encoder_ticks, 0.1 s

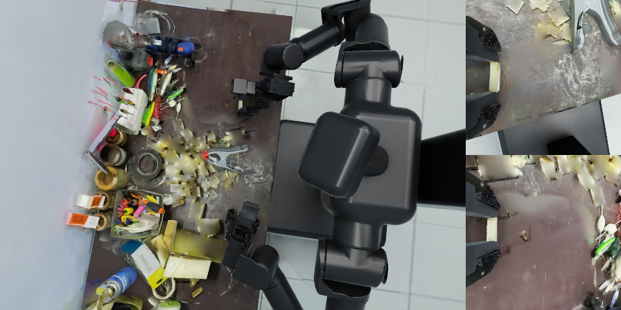R joints 14 -50 7 -140 -103 53 -71, 307 -216 29, 46 4 -89, 9 -100 0, 33. L joints 7 61 -21 -143 -21 40 -79, 242 189 30, -7 -33 -94, -98 21 0, 43. Camera 276 98 1164, 3 -11 -99, -99 -13 -2
2202,1484,2123,461,877,2650,1242,33,2124,2746,1806,421,1809,2508,1150,43

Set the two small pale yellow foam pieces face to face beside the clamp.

2198,1484,2124,462,877,2650,1242,27,2123,2746,1806,421,1809,2508,1150,37
